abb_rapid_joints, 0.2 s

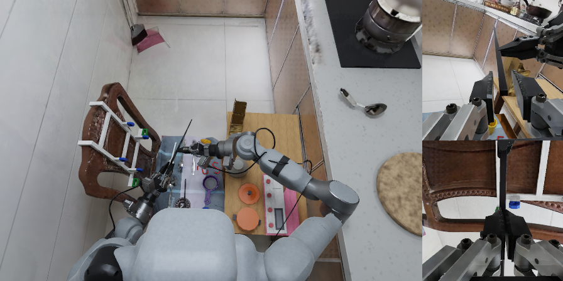R joints -5 46 -48 97 -30 32 -12, 442 116 376, 9 94 -34, 4 34 94, 5. L joints 105 -46 -20 -128 -44 -15 -3, 378 146 368, 91 -41 -11, -35 -87 35, 19. Camera 28 -34 1420, 41 2 -91, 5 -100 1
T_ROB_R: MoveAbsJ [-5.3,46.4,-47.7,97.2,-29.6,31.9,-12.0], vmax, fine, tool0;
T_ROB_R: g_MoveTo 5.5;
T_ROB_L: MoveAbsJ [105.5,-46.2,-20.1,-127.7,-44.4,-15.2,-2.9], vmax, fine, tool0;
T_ROB_L: g_MoveTo 18.6;

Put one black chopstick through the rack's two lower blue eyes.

T_ROB_R: g_MoveTo 0.0;
T_ROB_L: MoveAbsJ [105.3,-46.7,-19.7,-127.6,-44.0,-15.2,-3.3], vmax, fine, tool0;
T_ROB_L: g_MoveTo 0.0;
